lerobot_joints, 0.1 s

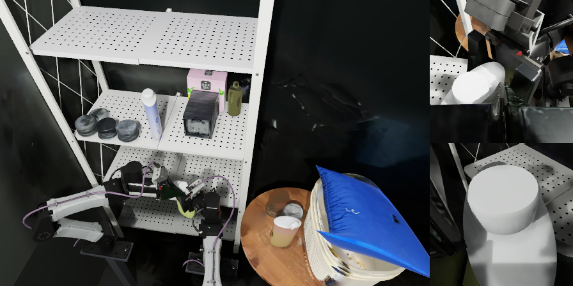R joints 9 23 18 2 -46 -2, 192 -74 209, 56 83 -5, 83 -56 -1, 48. L joints -51 56 44 4 30 4, 150 -85 281, 15 -98 -11, -99 -15 -1, 0. Camera -445 -310 1234, 67 11 -73, 16 -99 0
{"right_j1.pos": 9.3, "right_j2.pos": 23.2, "right_j3.pos": 17.7, "right_j4.pos": 1.6, "right_j5.pos": -46.2, "right_j6.pos": -1.9, "right_grip.pos": 55, "left_j1.pos": -50.7, "left_j2.pos": 55.9, "left_j3.pos": 44.3, "left_j4.pos": 4.1, "left_j5.pos": 30.4, "left_j6.pos": 4.4, "left_grip.pos": 0}

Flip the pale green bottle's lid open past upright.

{"right_j1.pos": 9.4, "right_j2.pos": 23.3, "right_j3.pos": 17.9, "right_j4.pos": 1.4, "right_j5.pos": -46.0, "right_j6.pos": -1.7, "right_grip.pos": 4, "left_j1.pos": -51.3, "left_j2.pos": 56.7, "left_j3.pos": 43.9, "left_j4.pos": 5.7, "left_j5.pos": 28.7, "left_j6.pos": 4.5, "left_grip.pos": 0}
